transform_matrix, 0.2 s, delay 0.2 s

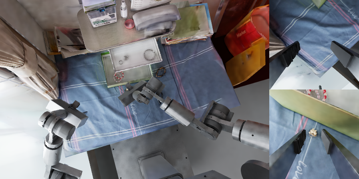R 461 28 39, 40 14 -91, 35 -94 0, 35. L 403 303 172, 17 -20 -97, -74 -67 0, 70. Camera 225 65 1198, 19 -6 -98, -27 -96 0
right matrix: 0.850 0.347 0.397 0.461 0.316 -0.938 0.143 0.028 0.422 0.004 -0.907 0.039; gripper: 0.035
left matrix: 0.648 -0.742 0.173 0.403 -0.716 -0.670 -0.196 0.303 0.261 0.003 -0.965 0.172; gripper: 0.070

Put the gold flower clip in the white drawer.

right matrix: 0.867 0.290 0.405 0.461 0.264 -0.957 0.119 0.030 0.422 0.003 -0.907 0.025; gripper: 0.034
left matrix: 0.648 -0.742 0.173 0.403 -0.715 -0.671 -0.197 0.303 0.262 0.004 -0.965 0.172
